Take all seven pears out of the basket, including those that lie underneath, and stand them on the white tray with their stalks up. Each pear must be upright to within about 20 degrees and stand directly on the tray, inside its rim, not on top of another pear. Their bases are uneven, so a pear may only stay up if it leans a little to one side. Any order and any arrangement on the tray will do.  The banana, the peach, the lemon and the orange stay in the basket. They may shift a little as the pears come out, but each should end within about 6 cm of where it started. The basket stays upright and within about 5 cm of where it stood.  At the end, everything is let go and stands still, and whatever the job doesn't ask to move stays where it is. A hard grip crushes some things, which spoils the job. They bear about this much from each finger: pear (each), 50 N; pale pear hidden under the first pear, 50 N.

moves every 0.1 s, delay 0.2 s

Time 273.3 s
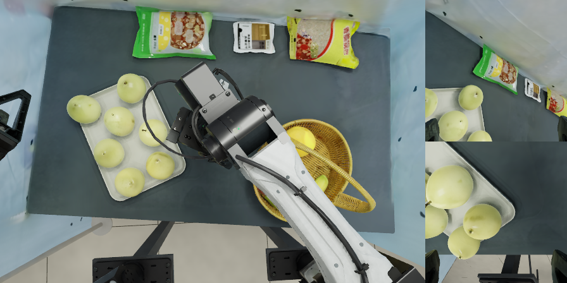C584 R495634261466594498587531461087 L428596272523553582578440517092

R500496500
hold
hold
hold
hold
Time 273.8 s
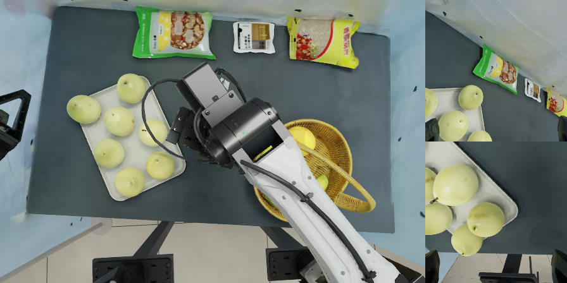C584 R495633261465594499587532462087 L428596272523553582578440517092

hold
hold
hold
hold
hold
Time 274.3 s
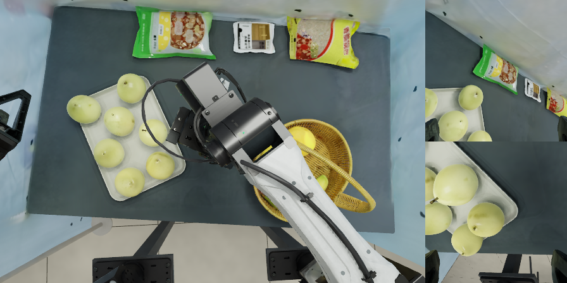C584 R495633261465594499587532462087 L428596272523553582578440517092

hold
hold
hold
hold
hold
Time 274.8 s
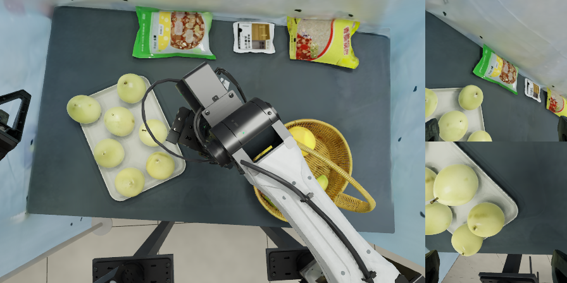C584 R495633261465594499587532462087 L428596272523553582578440517092

done
